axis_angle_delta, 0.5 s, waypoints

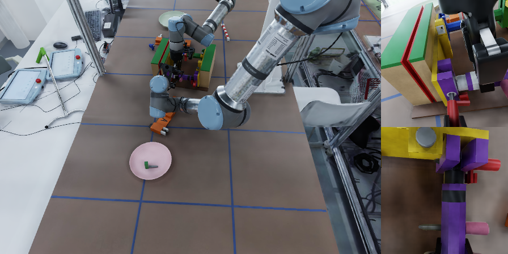R 499 62 64, -2 21 -98, 18 96 20, 31. L 565 122 70, 3 -74 -67, -95 18 -25, 16. Camera 377 1112 1026, 3 -58 -82, -100 -4 0

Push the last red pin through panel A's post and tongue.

right position: 0.0 0.0 0.0; gripper: 0.0
left position: 0.4 0.1 0.1; rotation: 0.19 0.98 0.00 16.9; gripper: 2.8
